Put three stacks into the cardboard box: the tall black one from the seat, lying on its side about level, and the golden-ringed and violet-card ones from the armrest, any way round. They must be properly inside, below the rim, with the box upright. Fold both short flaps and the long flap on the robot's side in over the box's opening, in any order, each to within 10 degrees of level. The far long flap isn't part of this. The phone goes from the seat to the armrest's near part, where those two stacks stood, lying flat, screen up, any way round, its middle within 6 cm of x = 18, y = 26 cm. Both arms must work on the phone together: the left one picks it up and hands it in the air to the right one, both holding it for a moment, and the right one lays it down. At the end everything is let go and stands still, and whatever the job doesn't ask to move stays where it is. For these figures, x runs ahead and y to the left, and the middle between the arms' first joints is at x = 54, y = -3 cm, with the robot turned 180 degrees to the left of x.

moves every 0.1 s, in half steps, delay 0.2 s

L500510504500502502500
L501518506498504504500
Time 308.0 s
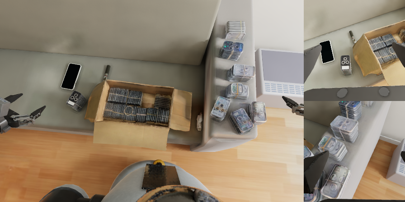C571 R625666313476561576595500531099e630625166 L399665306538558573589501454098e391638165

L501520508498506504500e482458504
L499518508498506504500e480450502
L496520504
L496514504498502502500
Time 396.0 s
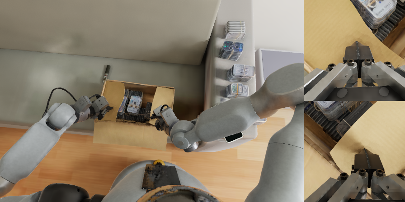C571 R506739307472586542583500556000e592613293 L452739318548582532556500417000e375656217

R498508502 L496508500
R498510502e502514498 L498512498
R498508502e504512498 L498508498e517524488
Le515524490
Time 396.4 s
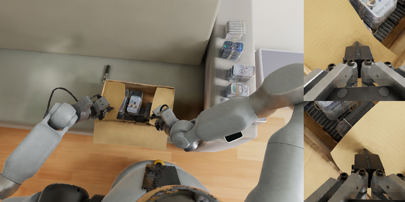C571 R506741307471586541582500557000e591614294 L452741318548582532556500417000e377660215

R498498504
R498498504
R498498504
R498498504
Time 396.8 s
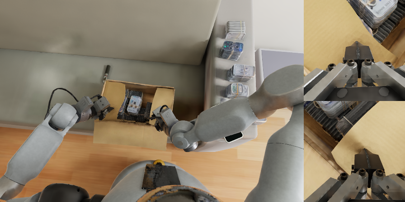C571 R506742307471587541582500557000e592615293 L452741318548582532556500417000e379663214

R498498504
hold
hold
hold
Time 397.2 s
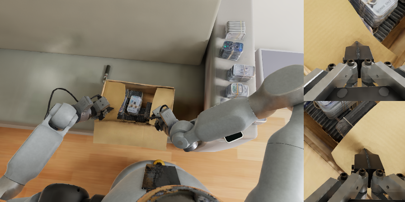C571 R505741307471586541582500557000e592615293 L452741318547582532556500417000e379663214

hold
R506490497500496500500 L496492500
R511480493500492500500 L492482501
R517474490502492502500 L490476503
R519476488502492502500 L492474503
R519478486500492500500 L492474501e497494494
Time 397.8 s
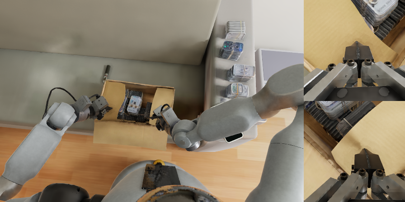C571 R506739307470586541580500560000e594613292 L450739318547582532556500417000e378661214

R517476488500490500500 L490474501e497494494
R513482491500492500500 L494482501
R517492484502494500500 L492484501500500500540
R516498476502492502500 L488484501500500498540
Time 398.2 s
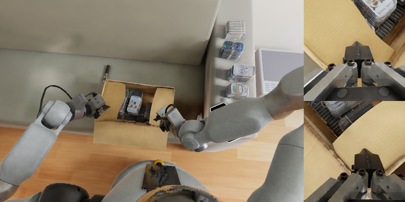C571 R509734305466585540576500565000e598607290 L448735319547582532556500417000e377660213

R519502470500492502500 L484482504500500500540
R520500474502492502500 L484484502500500500540
R520500474502490504500 L484482504502500500540e482468504
R519502472500490504500 L486482503502502500540e480462506
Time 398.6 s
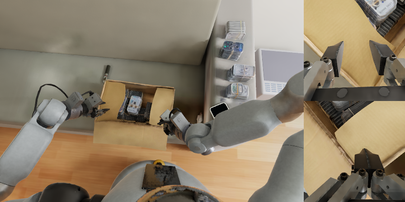C571 R512734301463584539572499569000e601606288 L445732319547583531557499417045e376657213

R516502480 L490486503502502500532
R514500479502496502500 L490488503502502498519
R512500477502492502500 L488488503502502498508
R517504470500492502500 L482486506e483464508
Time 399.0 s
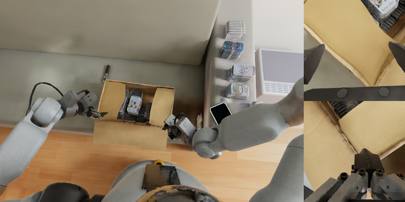C571 R515734297459583538568500573000e605605286 L442729319547583531556499417094e373652213

R515500472502492502500 L482486504e481456510
R517502470502494502500 L478488504
R515502470500492502500 L480488504
R517502470500492502500 L482486506
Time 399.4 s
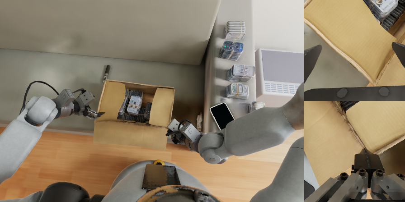C571 R517734292455581537564500577000e607604285 L439726319547582531556499417098e370646214

R516504474502494502500 L478486506e489466507
R514510475500496502500 L474488504e487460507
R514514475500496502500 L471490507
R514514475500496502500 L472490505
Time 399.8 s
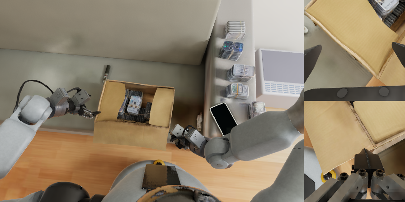C571 R520735287452580536559499581000e609604283 L434724320548582531556499417098e369642214

R514514479500496500500 L475488506
R514512481500496500500 L476490506e494482501
R511510485 L482494506e494480505
R509512487498498502500 L482496504
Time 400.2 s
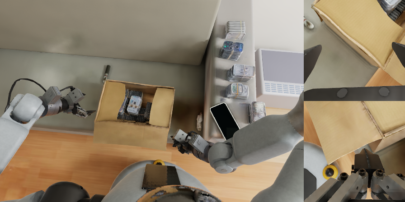C571 R522737282450579535556499583000e610607283 L429722320548582531556499417098e368638213

R505512491 L482496504
R507514493500498500500 L484496506
R505512491 L486496505
R505510491500498500500 L486498503e496486502
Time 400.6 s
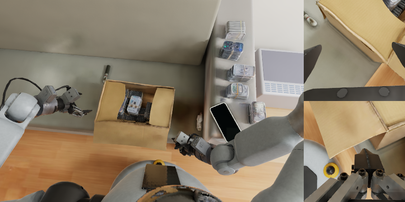C571 R523739280448579534555500584000e611608282 L425721321547582531556499417098e367636213

R503508492 L486498503e496486504
R503508494500498502500 L488498503
R503508494 L490496505
R505510493500498500500 L492496505
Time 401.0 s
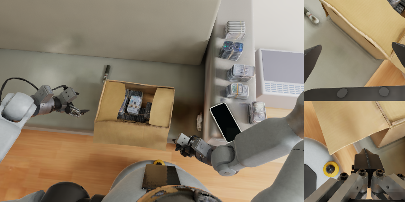C571 R523740279448578533553500584000e611610282 L422721321547582531556499417098e367634213

R503508494 L490498505
R504508496 L492498503
R504506496500498500500 L490496503
R503506494 L492496505
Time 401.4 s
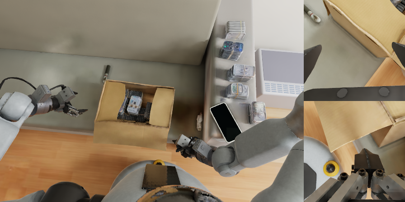C571 R524742279447578533552500585000e611611282 L420721321547582531556499417098e367634213

R503508494 L490498505e498490504
R501508494500498502500 L492498503
R503506494 L490498503
R505508493 L490496503
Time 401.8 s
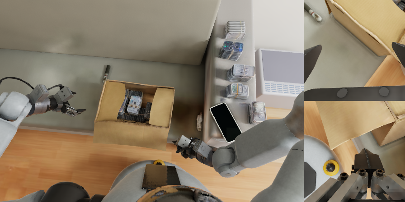C571 R524743278446578533551499586000e611612283 L419721321548582531556499417098e367633213

R504506496 L494498505
L500498504
hold
hold
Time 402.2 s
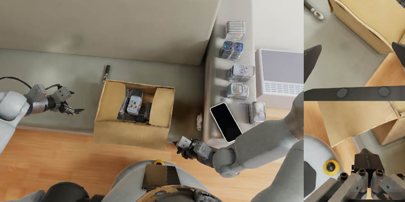C571 R524744277446577533551500586000e610613283 L417720321547582531556499417098e367633213

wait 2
R498530496500492500500
R493558495500486502500
R496574496502484502500
R498548502502490502500
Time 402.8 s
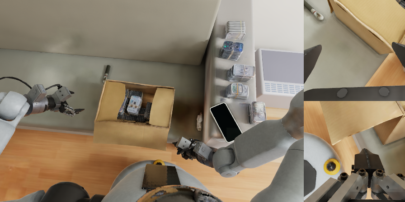C571 R524748276444577530548500588000e609615283 L417720322548582531556499417098e367633213

R480534506
R461530508e454536523
R444518503e445528529
R440500502
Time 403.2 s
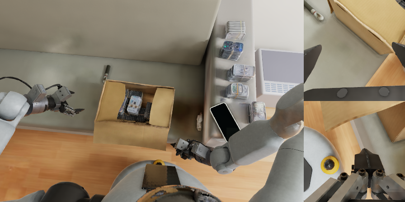C571 R522758276442576528543500590000e605623285 L417720322548582531556499417098e367633213

R457456494
R479418486
R490396503
R490390519e510392499
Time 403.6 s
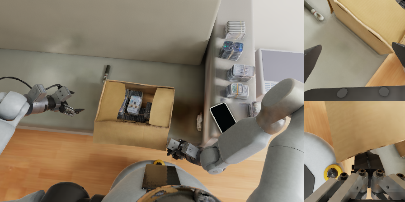C571 R513755276442577528543499590000e598623289 L417720322548582531556499417098e367633213

R492402545500500498500e502384496
R494414559497498494500
R488434567497498492500
R483448574499498492500
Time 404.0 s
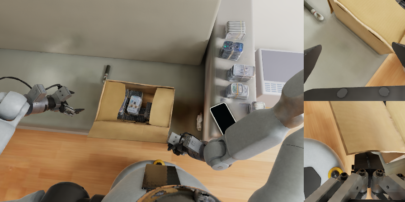C571 R513736281444578526543501590000e600604289 L417720322548582531556499417098e367633213

R482462566499498494500
R481478572501500494500
R477492575499500492500
R473494579499500492500
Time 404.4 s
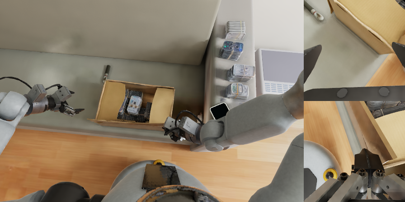C571 R511728293448582524543501590000e597589288 L417720322548582532556499417098e367633213

R482492560
R477508552502498496500e491518509
R471530551497498494500e486538517
R462536560500500496500
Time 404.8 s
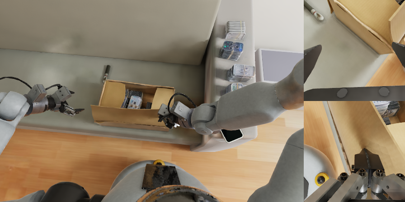C571 R507728305452585523543500590000e592587290 L417720322548582532556499417098e367633213

R474522543
R475532529
R470548525e491564515
R475538516e505560508
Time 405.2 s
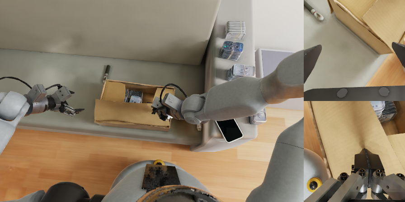C571 R502734314454586522542499591000e588594293 L417720322548582532556499417098e367633213

R487518511
R493510509
R494488505
R496462500e529490487
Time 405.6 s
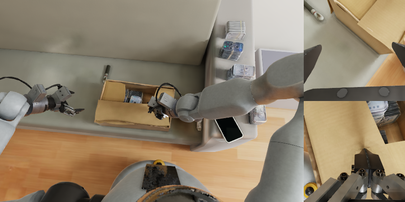C571 R498740317454586522542500591000e588602294 L417720322548582532556499417098e367633213

R512428499500500500540e552462473
R528408497500502500540
R534398497500500502540
R535398493500498502540
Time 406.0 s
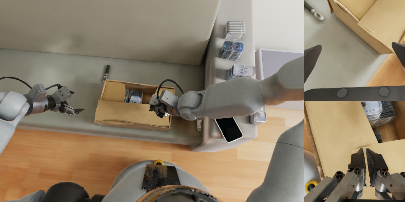C571 R501732317455587522543500590017e594598291 L417720322548582532556499417098e367633213

R538400494500500500540
R537404492500500500540
R522442496500498500531
R508480497500500500518
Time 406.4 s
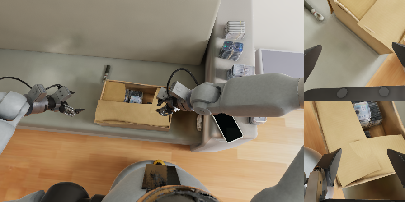C571 R508712316454586522543500590073e604584282 L417720322548582532556499417098e367633213

R502500496500500498507
hold
hold
hold
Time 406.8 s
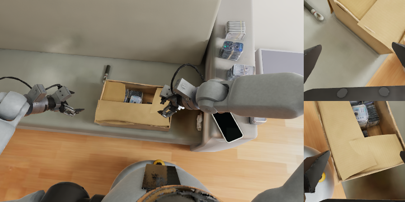C571 R510707316454586522543500590097e607580278 L417720322548582532556499417098e367633213

hold
hold
hold
hold
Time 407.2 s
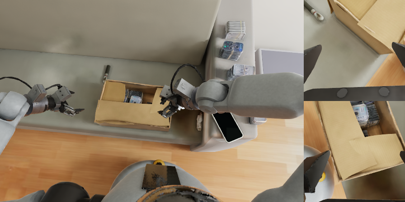C571 R510707316455586522543500590097e607579278 L417720322548582532556499417098e367633213

hold
hold
hold
hold
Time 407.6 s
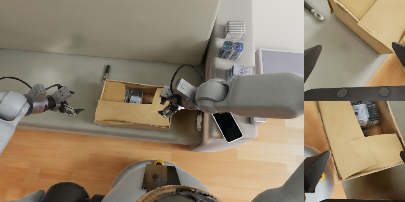C571 R510707316455586522543500590097e607579278 L417720322548582532556499417098e367633213

hold
hold
hold
hold
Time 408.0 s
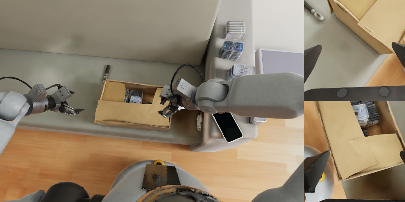C571 R510707316455586522543500590097e607579278 L417720322548582532556499417098e367633213

done
